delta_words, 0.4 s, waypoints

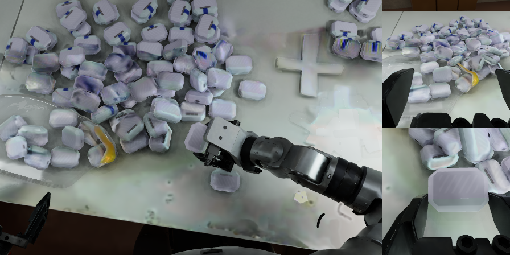R 25 677 176, -69 64 33, 39 -5 92, 58. L -266 551 61, 28 27 92, 96 -3 -28, 81. Camera 732, 0 96 29, 100 0 0

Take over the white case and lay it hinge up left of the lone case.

R right 21 up 53 near 11 tipaway 14 ccw 15 tipleft 18 close 41 L right 0
